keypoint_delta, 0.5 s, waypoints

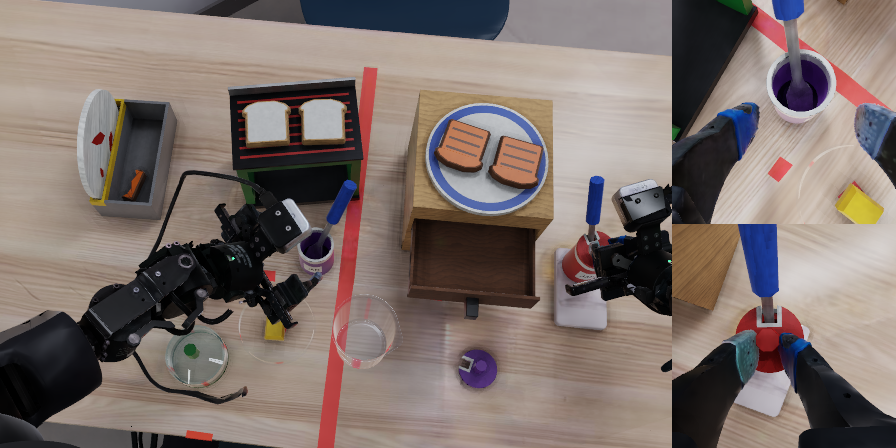R 314 804 265, -16 81 56, 96 0 28, 12. L -42 835 265, 60 70 37, 53 -1 -85, 62. Camera 899, 0 94 34, 100 0 0

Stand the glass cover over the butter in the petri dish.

R499501499513502502490502495 L422481432490503514506503487
